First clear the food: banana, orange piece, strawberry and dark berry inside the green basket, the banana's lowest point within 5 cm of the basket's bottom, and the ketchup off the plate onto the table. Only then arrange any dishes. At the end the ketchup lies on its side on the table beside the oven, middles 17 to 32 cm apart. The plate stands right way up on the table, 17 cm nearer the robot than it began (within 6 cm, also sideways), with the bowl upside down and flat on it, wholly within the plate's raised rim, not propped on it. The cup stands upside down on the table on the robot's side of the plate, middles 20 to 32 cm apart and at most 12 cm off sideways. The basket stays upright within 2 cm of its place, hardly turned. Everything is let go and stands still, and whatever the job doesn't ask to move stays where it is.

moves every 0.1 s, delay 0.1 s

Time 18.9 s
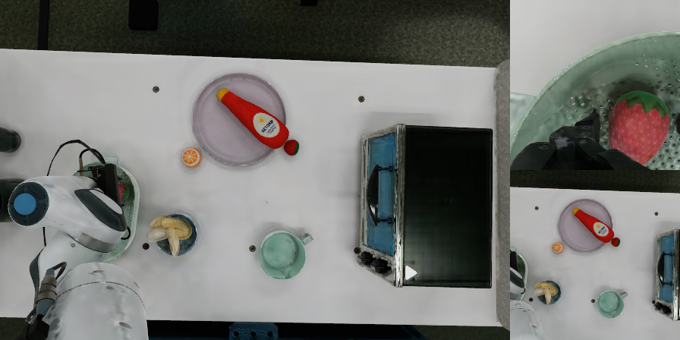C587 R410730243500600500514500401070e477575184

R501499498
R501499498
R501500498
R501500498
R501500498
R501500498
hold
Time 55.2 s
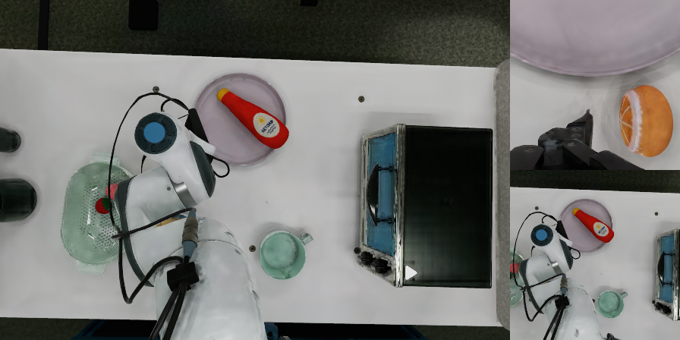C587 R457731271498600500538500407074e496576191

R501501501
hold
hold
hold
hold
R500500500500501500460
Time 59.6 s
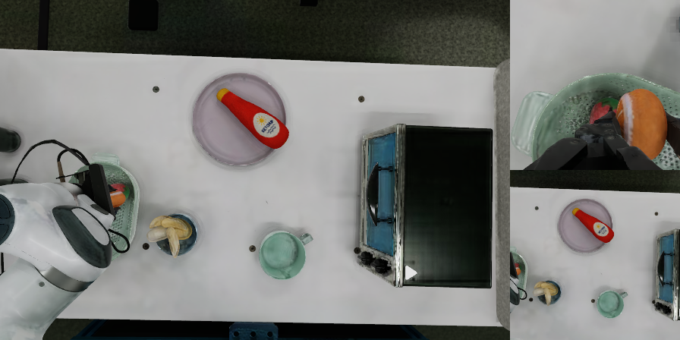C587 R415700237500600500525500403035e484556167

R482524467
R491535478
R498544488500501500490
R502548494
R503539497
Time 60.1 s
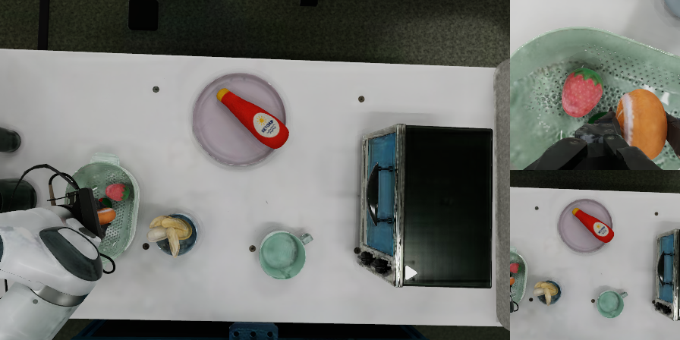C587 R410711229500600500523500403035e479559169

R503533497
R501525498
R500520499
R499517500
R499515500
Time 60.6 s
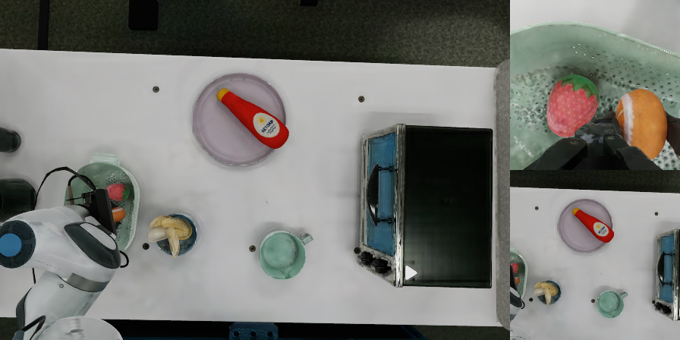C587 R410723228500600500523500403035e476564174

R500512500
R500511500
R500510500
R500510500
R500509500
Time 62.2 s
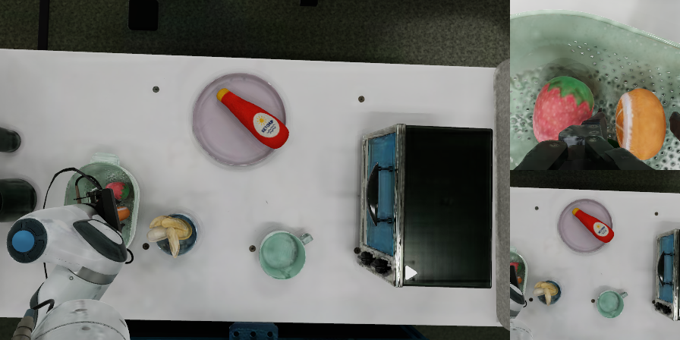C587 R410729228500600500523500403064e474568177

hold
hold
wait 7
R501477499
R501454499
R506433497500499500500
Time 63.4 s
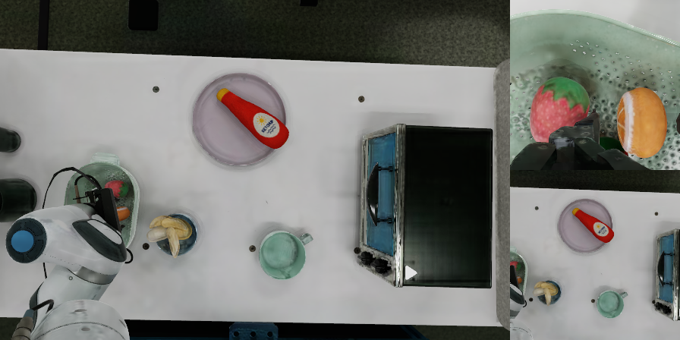C587 R409726230499600501523501403064e476565175

R514419493499498499500
R533421486498493499500
R550429479498489499500
R559448475498487499500
R562464474498487498500
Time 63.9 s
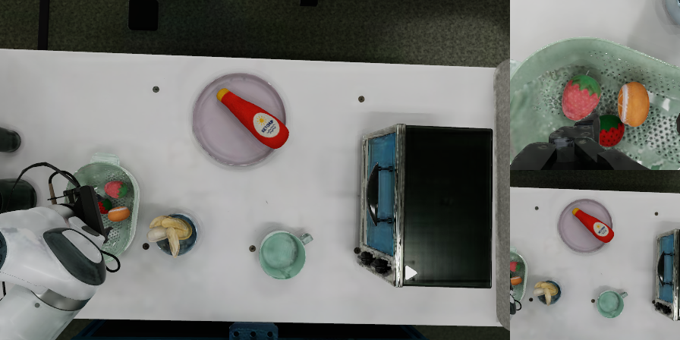C587 R415700230499600501529502404064e484554162

R557475474498488498500
R542484477498490499500
R534486480498491500500
R529488482498492500500
R526488484498493500500
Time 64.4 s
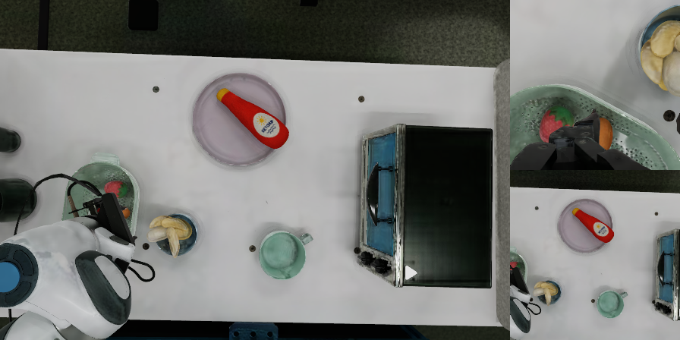C587 R430693226500600501540501408064e489546149

R524489485498493500500
R521489486498494500500
R518490487498495500500
R517491488498496500500
R516492488498496500500
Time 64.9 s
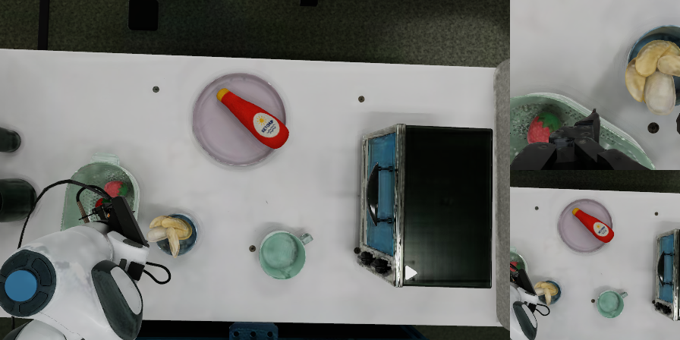C587 R436691224500600501544501410064e491544143

R516492489499496500500
R516492489499496500500
R513493490499496500500
R510494491498497501500
R508496491498498501500
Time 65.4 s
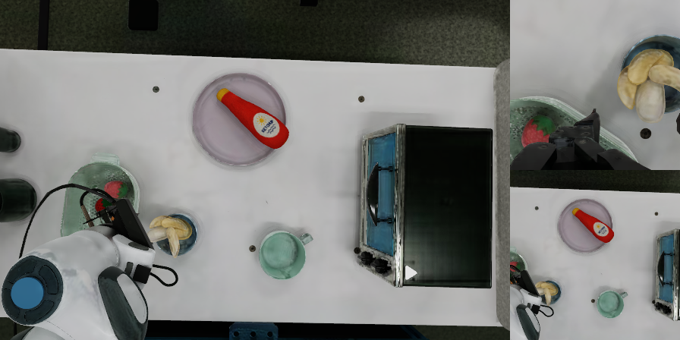C587 R439690223501600501547501412064e491543140

R507496492
R507497492
R507497493
R507496494
R505497496
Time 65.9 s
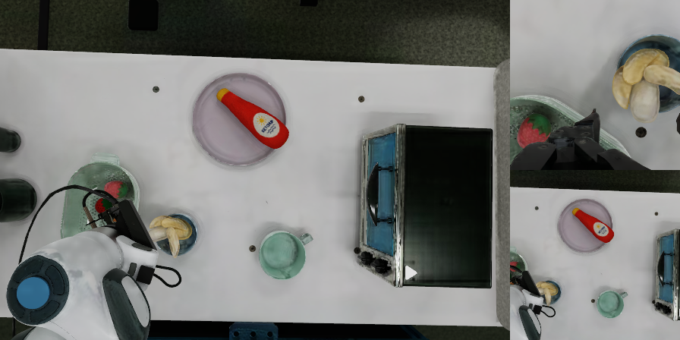C587 R440689221500600500548500412064e492543139

R502498497
R500499498
R498500499
R498501500
R498501500
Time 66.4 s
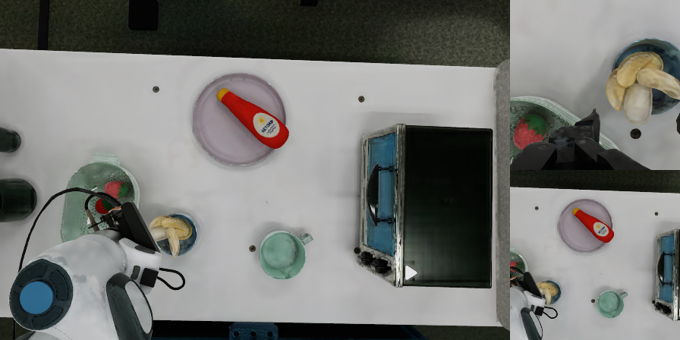C587 R441688221500600500548500412064e492543137

R498501501
R499501501
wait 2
R499501501
R498501501
R499516501500502500519
R500530500500504500519
R501541501500505500518
R500538503500504500506
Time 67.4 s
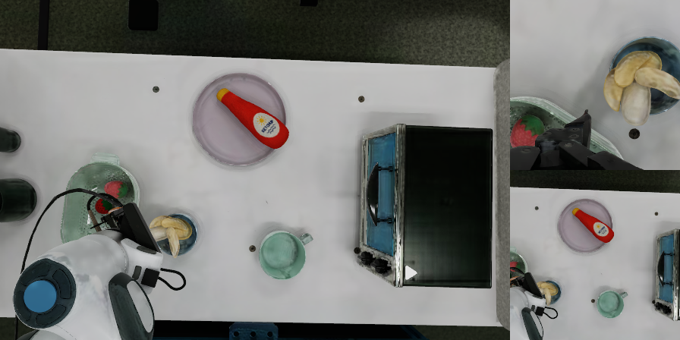C587 R441692220500600499547499412083e492543139

R498537504501503500500
R497532506
R498528506
R498525505
R499522505
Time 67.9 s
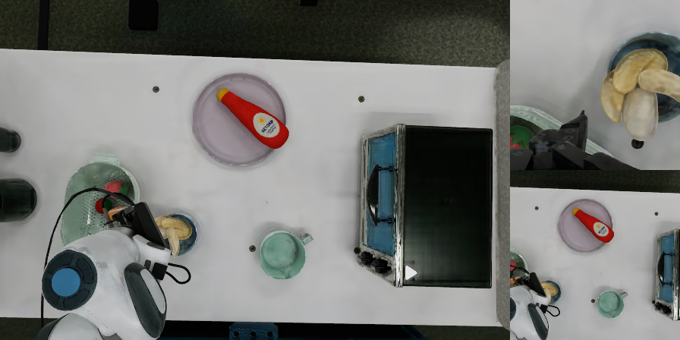C587 R441702219500600498545499411082e491546148

R500519505
R500518505502502500500
R499517505
R499517505
R498516504
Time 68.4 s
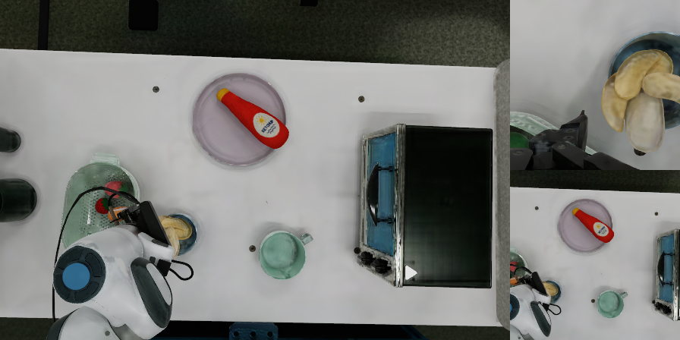C587 R442706220500600498545499410082e491547153

R497513503
R497510503
R497508503
R497507504
R497506502
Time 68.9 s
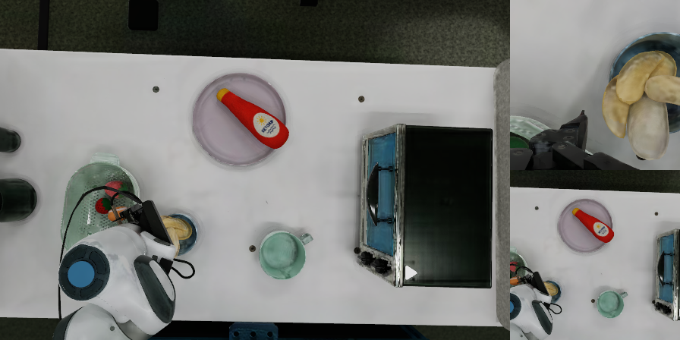C587 R442708220500600499544500410082e491548155

R497505501
R498503500
hold
hold
R500498501
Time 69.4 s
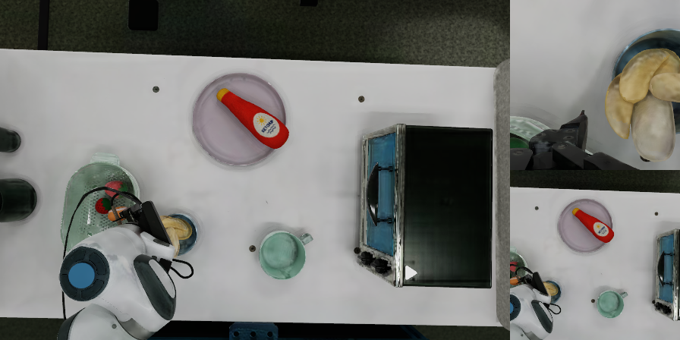C587 R441710221499600500544500410082e491549156

R500498501
R500498501
R500498501
R500498501
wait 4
R501499499499500499460
R501499499499500499460
R501499499499500499460
R502500499499500499460
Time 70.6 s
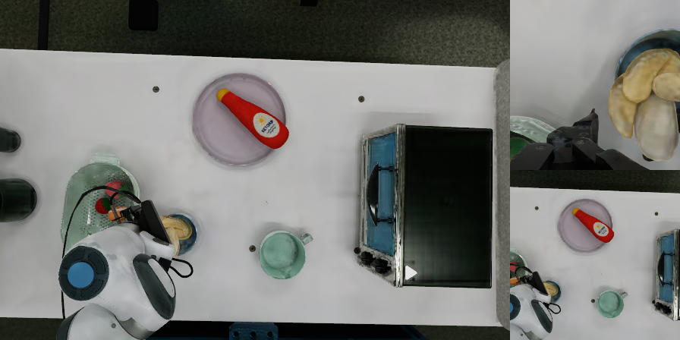C587 R441710221499600500544501410052e491549156

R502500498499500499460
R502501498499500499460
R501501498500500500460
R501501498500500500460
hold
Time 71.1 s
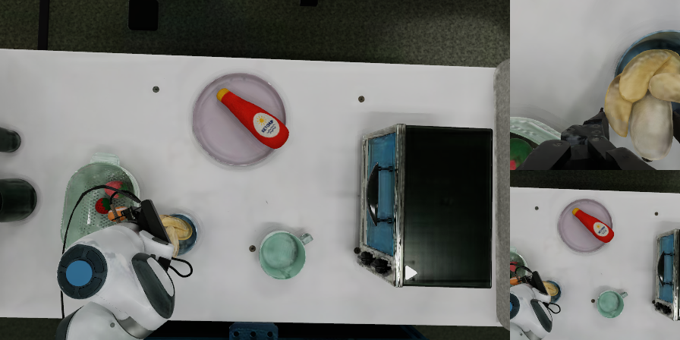C587 R441710221500600499544499410051e491548153

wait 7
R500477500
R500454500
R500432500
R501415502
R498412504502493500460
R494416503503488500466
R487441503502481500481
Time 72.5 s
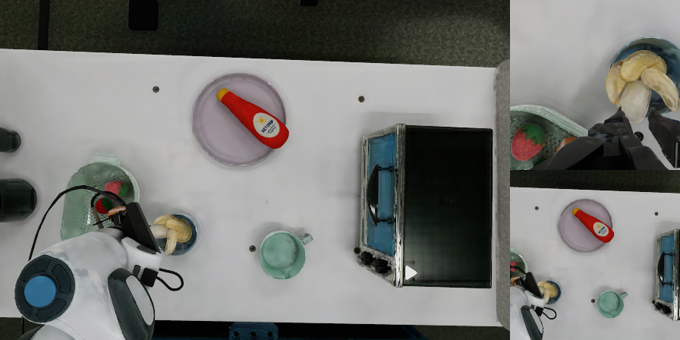C587 R441686221502600500545499411004e492543138

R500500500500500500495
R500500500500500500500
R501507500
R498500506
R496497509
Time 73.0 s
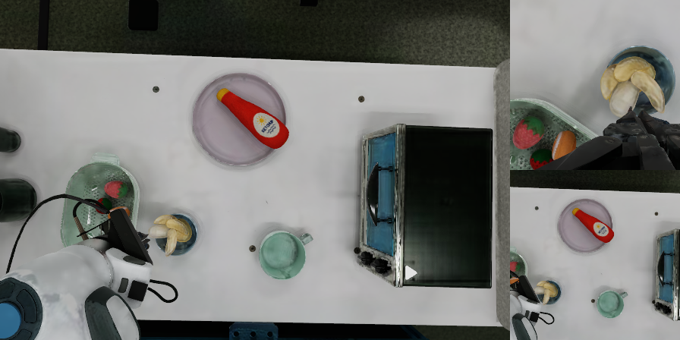C587 R442681219505600501549499413000e492542130

R496497509
R497504511501506502540
R498512514501514503540
R498518513500519504540
R498522511499519504540
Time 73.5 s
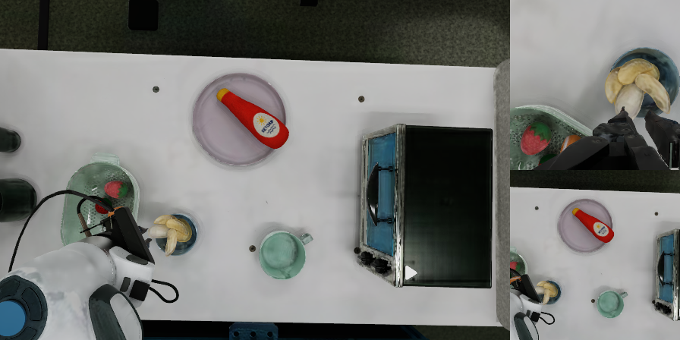C587 R443682222503600502539501408025e492542132

R498523509499516503540
R497517506499511502540
R497514505499509502534
R496511505500509502523
R497511506500510502511
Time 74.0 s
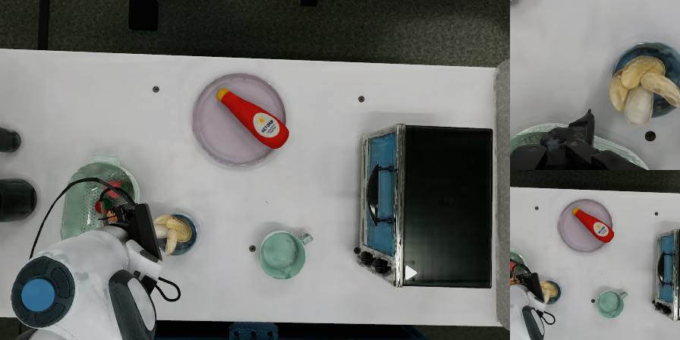C587 R443688223501600501524501403083e492543137

R497512506500510502500
R498513506500510502500
R498511505500508501500
R499509504500505501500
R498506502
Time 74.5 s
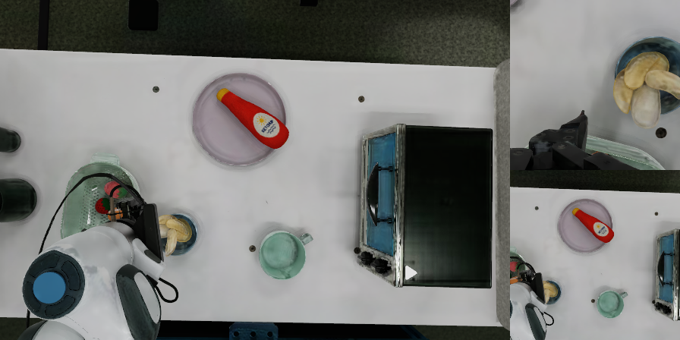C587 R443690225500600501514501401083e492543140

R498504502
R498503502
R498503502
R498503502
R499503501
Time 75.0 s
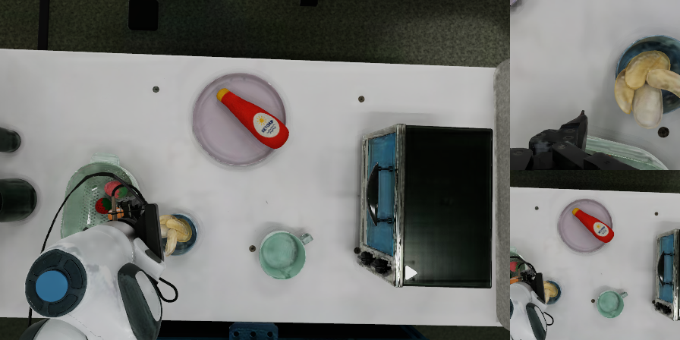C587 R443691225499600501513501401083e492543141

R499502501
hold
hold
hold
hold
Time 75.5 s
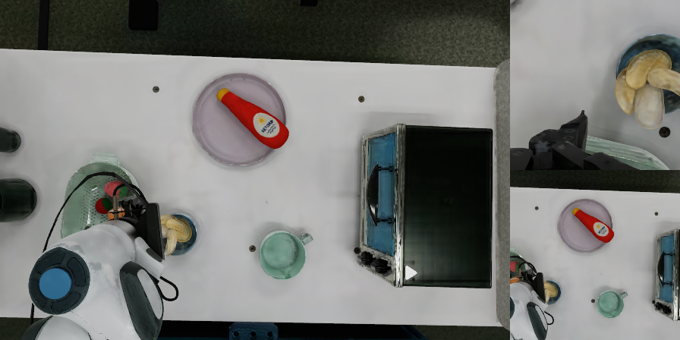C587 R443692225499600501513501401083e492544143

R502513497
R504525494499500499500
R505534491
R504530491
R503528493
R503523496
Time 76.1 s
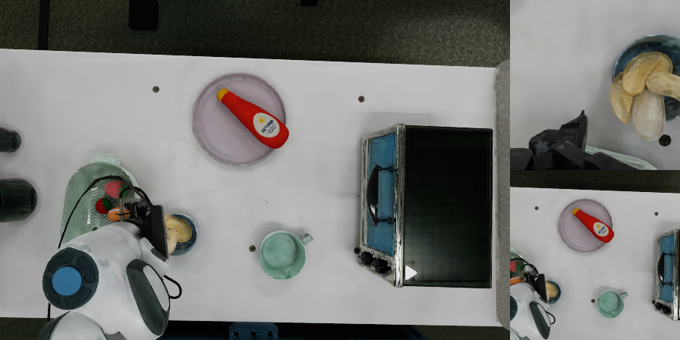C587 R443700223500600500513500401083e492545148

R504520497
R504518498
R505515498
R504513498
R504512497
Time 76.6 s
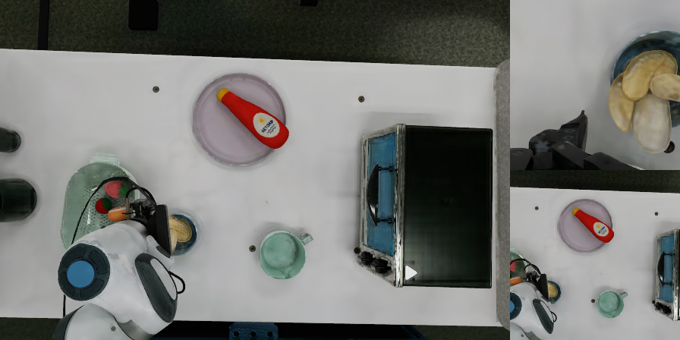C587 R443706223499600500513500401083e492547154

R504512497
R504512497
R503510497
R503507497
R502504497
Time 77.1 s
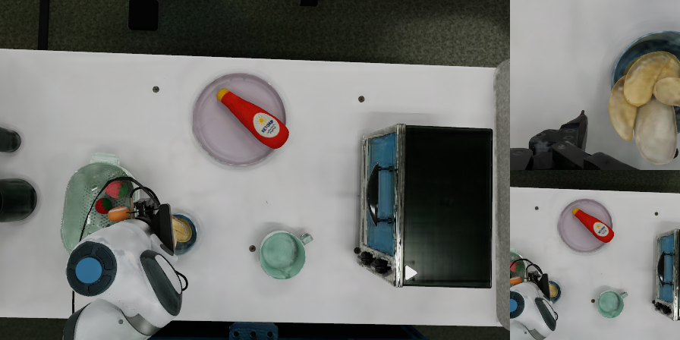C587 R444710223499600500513500401083e492549157

R502502497
R502501498
R502501498
R502501498
R502500498
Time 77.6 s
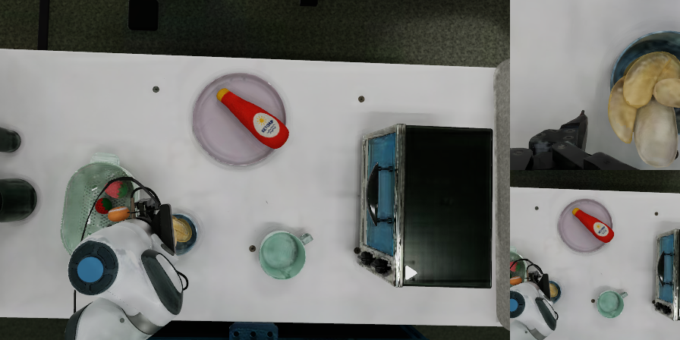C587 R444710223499600500513500401083e492549157

R502500498
R502499498
R502499499
R501498500
R501498500
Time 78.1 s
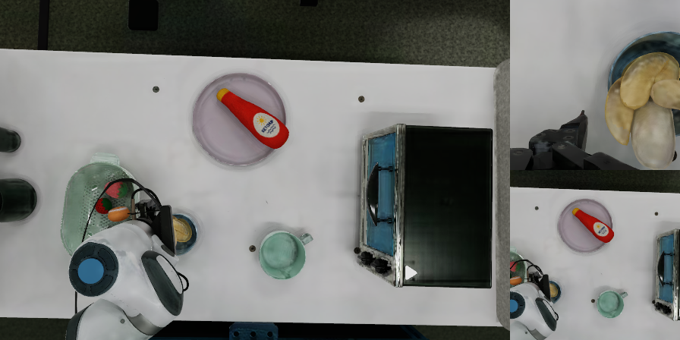C587 R444711222500600500513500401083e492549157

R501498500
R501498500
R501498500
R501498500
R501498500500500499460
R501498500500500499460
R501498500500500499460
R501498500500500499460
R501499499500500499460
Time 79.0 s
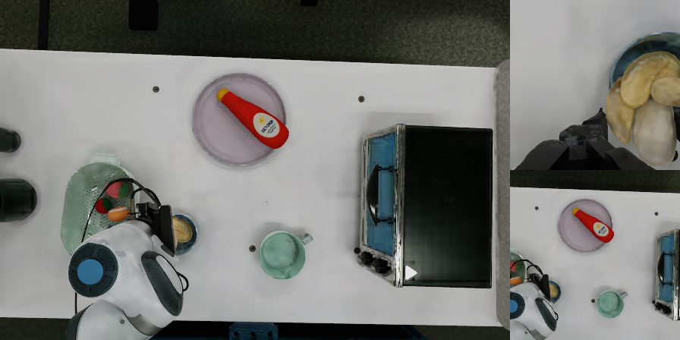C587 R444710223500600500512500401051e492549157

R501501498499500500460
R501501498499500500460
R501500499499500500460
hold
hold
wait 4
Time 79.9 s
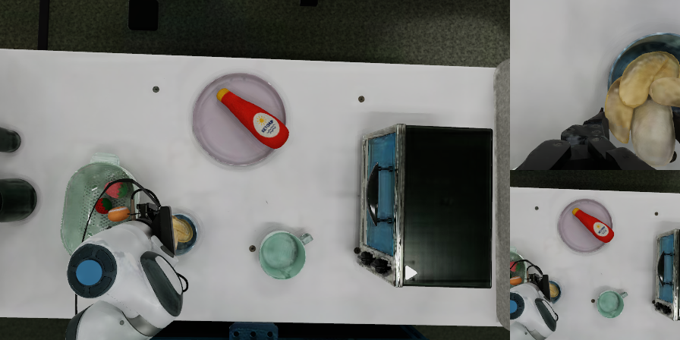C587 R445710222500600500513500401051e492548156

hold
hold
R499476501
R499452501
R498430502501496499490
R498416502503493498490
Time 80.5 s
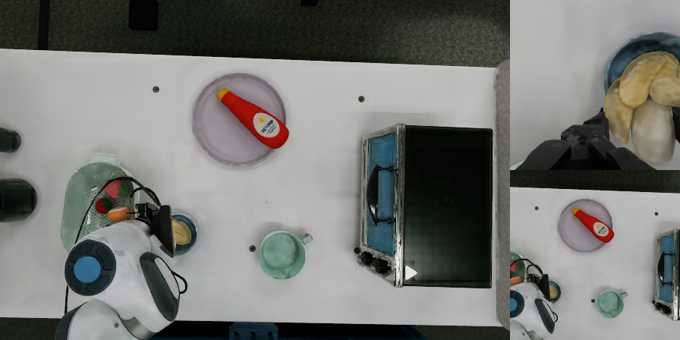C587 R444702222499600497512497401051e492547150

R494430501505486497490
R490449500506480497490
R486475500506476497490
R482494500504474497490
R481505500503473497490
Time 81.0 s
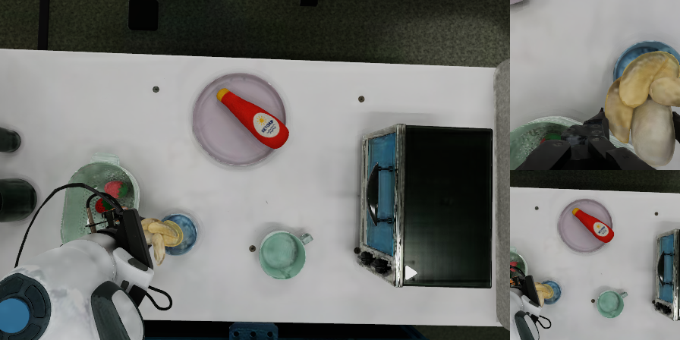C587 R440682222502600504534503406051e491542131

R482508503504472497490
R481508506504471497490
R479509508505471497490
R477510509505471497490
R474511509505471498490
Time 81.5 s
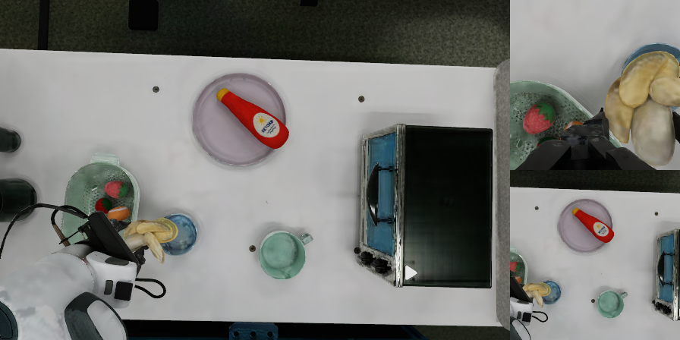C587 R436682221506599509564503423051e491542131

R473511509505470498490
R472510509505470499490
R472510509505470499490
R472509508505470498490
R472510507505471498490
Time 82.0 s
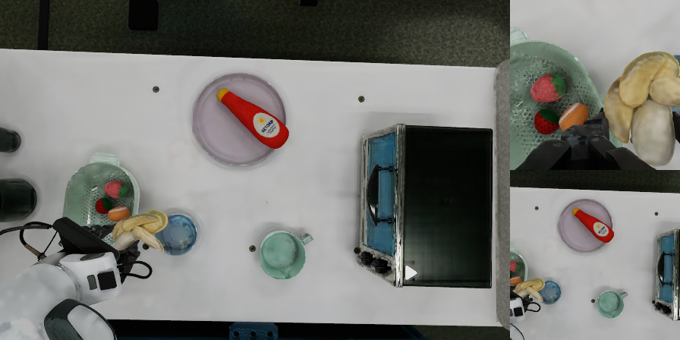C587 R430683222505599516587503450051e490542133

R470510507504471498490
R469510507504470499490
R469509507504470499490
R469509507504470499490
R469509506504470499490
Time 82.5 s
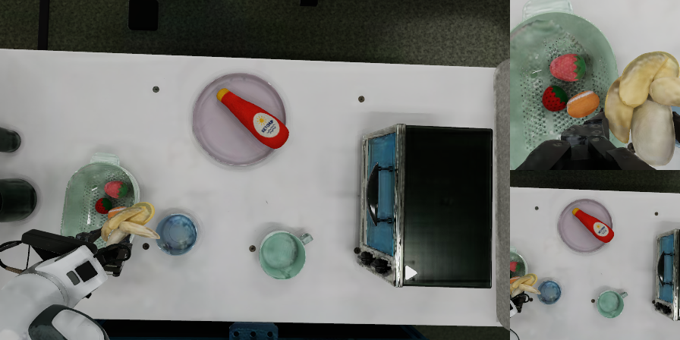C587 R424684222503597523599500483051e489543134

R468509506504470499490
R467509506504470499490
R466509505504470499490
R466509505504470500490
R465509504503470500490
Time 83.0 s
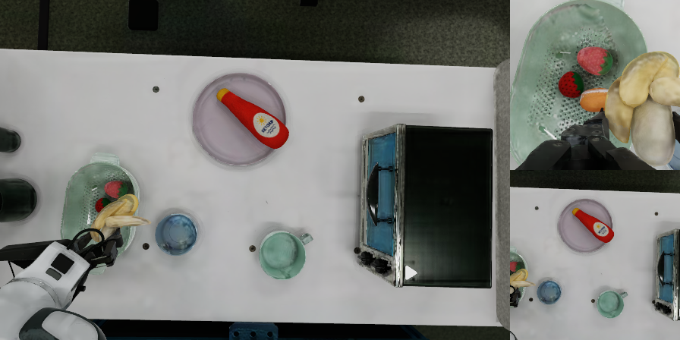C587 R418685223499596528598496518050e488543137

R466509504503470500490
R466509503503470499490
R465509503504470499490
R464511503504470500490
R464513502503470500490
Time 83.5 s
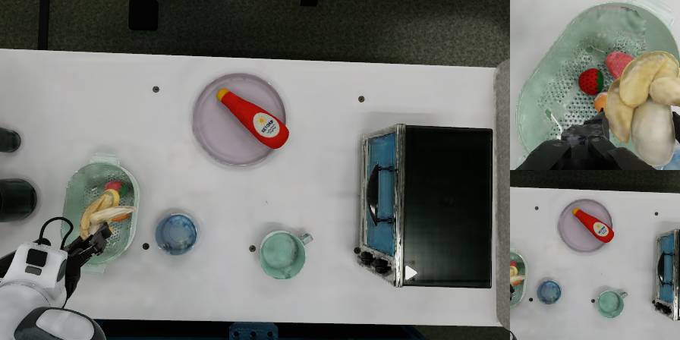C587 R411685223493595531586489551050e488544141

R467527501502474501490
R470540501501479501490
R472548501500483502490
R475550500498489503490
R476546498498494504490
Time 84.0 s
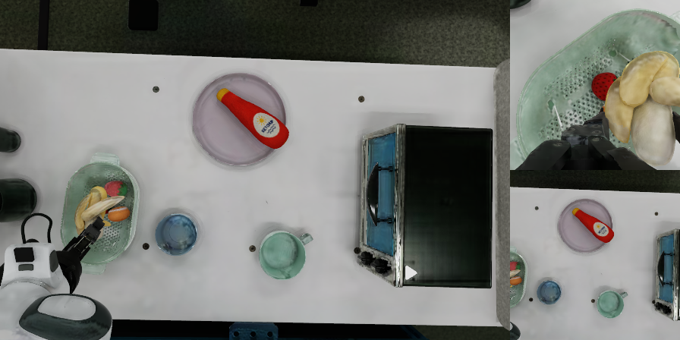C587 R408695224489594533569483570050e486547150

R478539498498497505490
R479532497498498505490
R481526497498499504490
R482521497499499504490
R483519496499499504490
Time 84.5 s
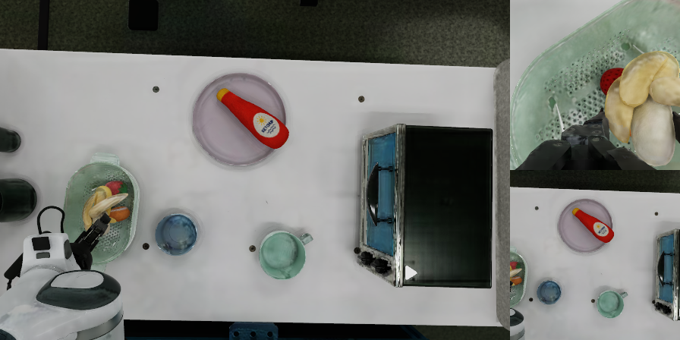C587 R406704225489594531568484572050e483552160

R483519495499499504490
R484519494499499504490
R484520494498499504490
R484518494498499504490
R484516494498499504490
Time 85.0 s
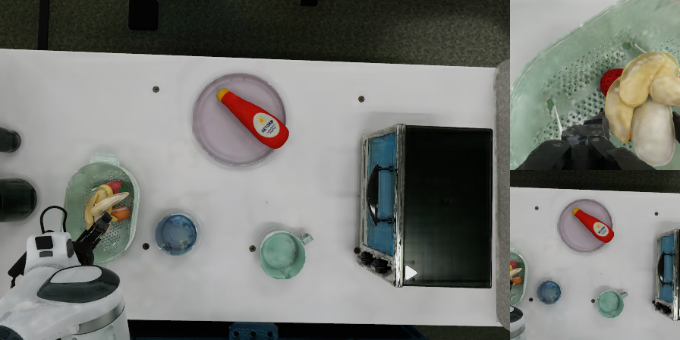C587 R406707225489594532568484571050e482554162

R485515493498499504490
R486515492498498504490
R486514491498498504490
R486514491497499504490
R488513492497499503490
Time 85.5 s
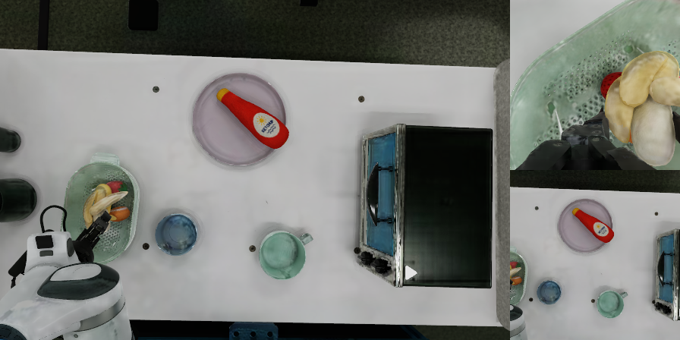C587 R404708225487594532568485572050e481555163

R492512493498499502490
R496509495
R499502500
R500495504
R501492504
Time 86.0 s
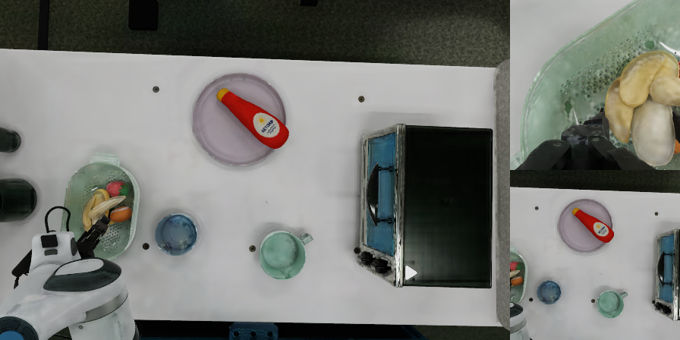C587 R402712223485594530568488573050e479557167

R502493502
R503494501
R503494501
R503494501
R503494501
R503496500
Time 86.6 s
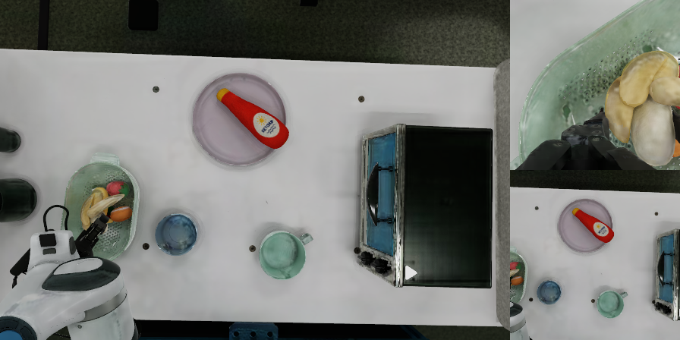C587 R401711224484594530568488573050e480557166

R504498499
R504500497
R504501497
R503501498
hold
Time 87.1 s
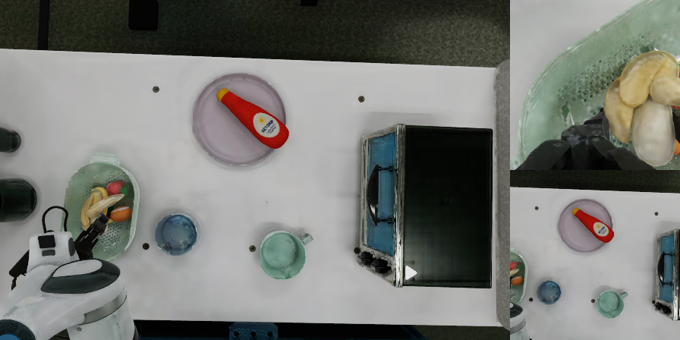C587 R402711224485594531568487573050e480556165

hold
hold
hold
R500500501500500500533
R500500501500500500533
R500500501500500500533
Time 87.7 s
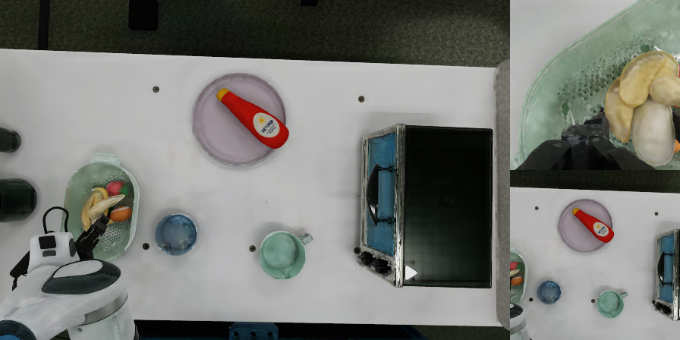C587 R402711223485594531568487573057e480556165

R500500501500500500525
R500500501500500500514
hold
hold
hold
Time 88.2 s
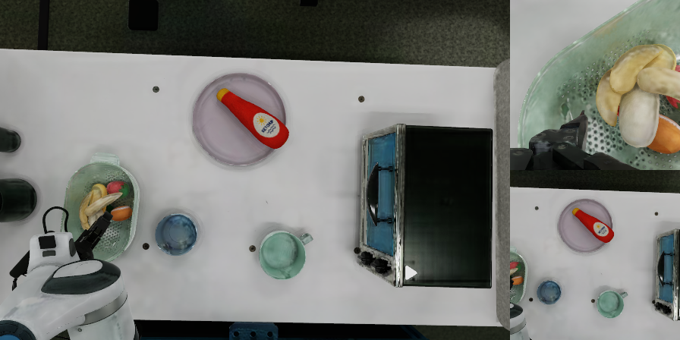C587 R402710224485594531568487573082e480556165

hold
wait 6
R503478493
R507456485
R508458485
R512467488
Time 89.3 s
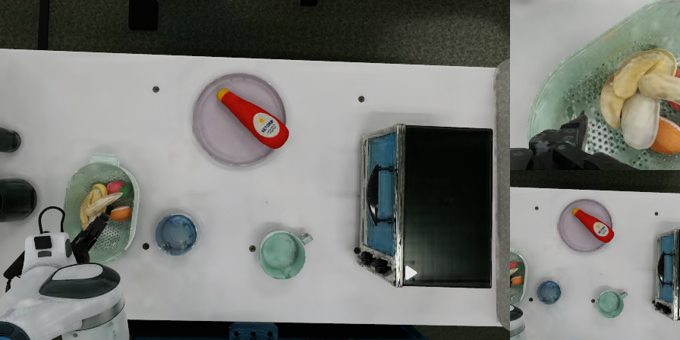C587 R401704222483594530568489573082e482554162

R513483491
R510495493
R505501494
R502503496
R500501497
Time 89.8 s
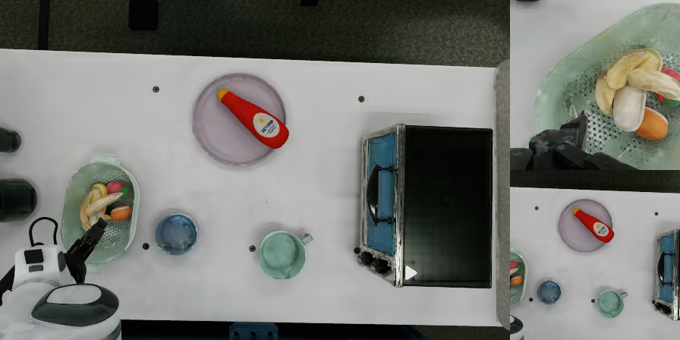C587 R404699221485594531568487572082e485549155

hold
hold
hold
hold
hold
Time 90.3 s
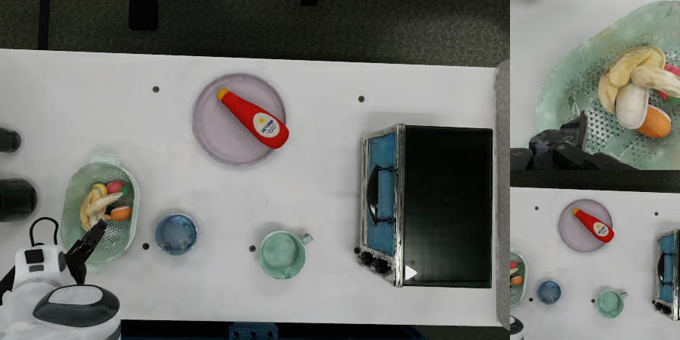C587 R404699220485594531568487573082e485549155

hold
R502500504e500501501
R505499515500501499500e501502504
R512498530500502497500e502504509
R519497549501502495500e503506515
R526496567501502494500e504509522
R534498580500503493500e505513530
R544502588498503493500e506518537
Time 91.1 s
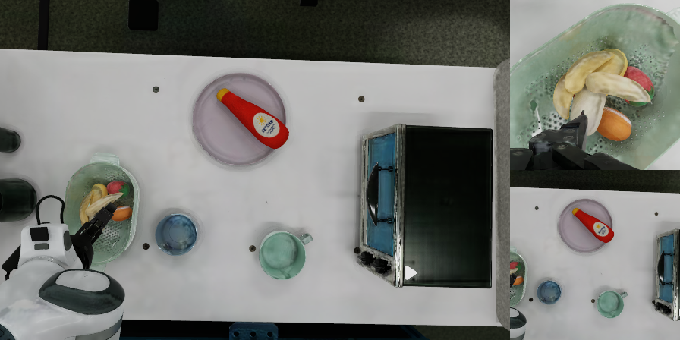C587 R414696236492594532568481571082e487550158

R553507592495503493500e507522544
R563511593493502493500e509526548
R572514591491502493500e511529550
R578515586490501493500e513531550
R583516579489500494500e514533548
